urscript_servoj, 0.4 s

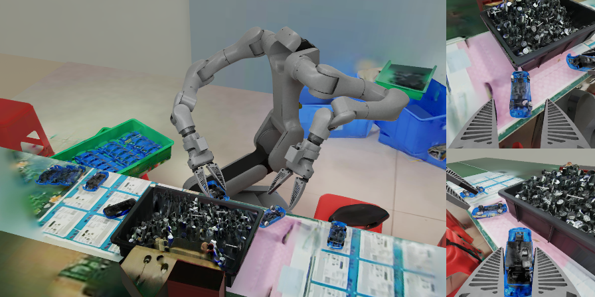R joints -24 -19 -76 -89 40 -36 44, 407 268 58, -18 76 -63, 98 18 -6, 60. L joints 158 11 -77 -165 -107 63 36, 210 428 86, 56 18 -81, 33 -94 2, 98. Camera 837 1549 1178, -28 -78 -56, -94 34 0
servoj([-0.4123, -0.3286, -1.3181, -1.5537, 0.6905, -0.6318, 0.7643]) # right
rq_move(127) # right
servoj([2.7539, 0.1963, -1.3444, -2.8839, -1.8680, 1.0916, 0.6291]) # left
rq_move(48) # left

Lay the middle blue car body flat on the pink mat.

servoj([-0.4411, -0.2479, -1.3414, -1.4632, 0.5862, -0.5580, 0.8086]) # right
rq_move(149) # right
rq_move(49) # left
